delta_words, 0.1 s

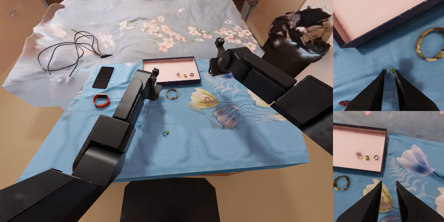R 220 443 484, -12 85 52, 98 0 22, 32. L -70 537 397, 7 98 20, 95 0 -32, 24. Base. Camera 550, 0 86 51, 100 0 0

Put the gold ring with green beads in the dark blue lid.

R right 0 open 1 L up 5 near 3 tipnear 1 close 4 B500500500
